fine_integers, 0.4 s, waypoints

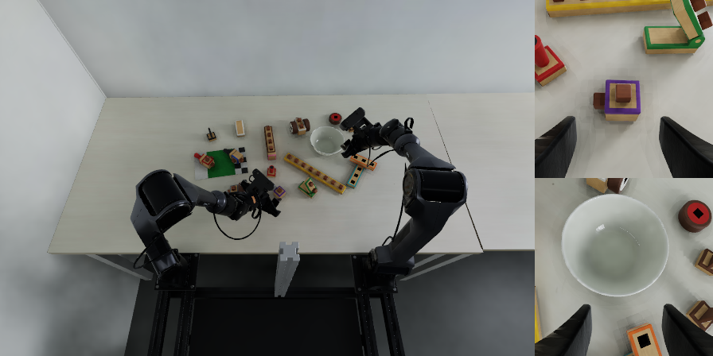R 417 -258 133, 48 26 -84, 65 -74 14, 51. L 249 15 53, 49 -49 -72, -70 -71 0, 62. Camera -170 16 934, 48 1 -88, 2 -100 0
41731,-25791,13263,-27336,-10962,-8726,5069,24866,1500,5325,24763,-10119,9971,6227

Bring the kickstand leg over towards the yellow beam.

39279,-22931,12563,-28228,-389,-11861,5350,24871,1499,5317,24764,-10125,9968,6246
